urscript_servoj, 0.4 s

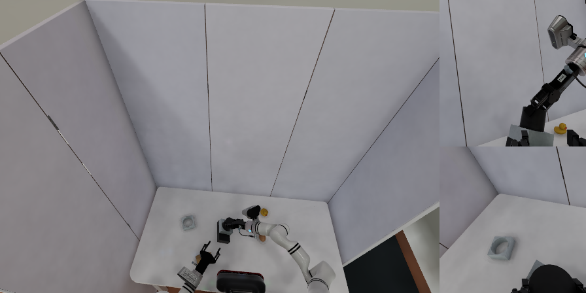R joints 35 105 -107 -85 -120 -54 186, 433 8 175, 40 64 -66, 52 -75 -41, 56. L joints 41 -129 109 79 49 55 -34, 302 93 185, 86 -51 -3, -51 -86 -10, 53. Camera -70 64 1353, 67 0 -74, 1 -100 1
servoj([0.6061, 1.8284, -1.8739, -1.4848, -2.1024, -0.9426, 3.2391]) # right
rq_move(25) # right
servoj([0.7114, -2.2465, 1.9084, 1.3776, 0.8569, 0.9533, -0.5908]) # left
rq_move(39) # left

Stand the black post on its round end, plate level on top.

servoj([0.4297, 1.8524, -1.7830, -1.4440, -1.7910, -0.8709, 3.0296]) # right
rq_move(195) # right
rq_move(40) # left
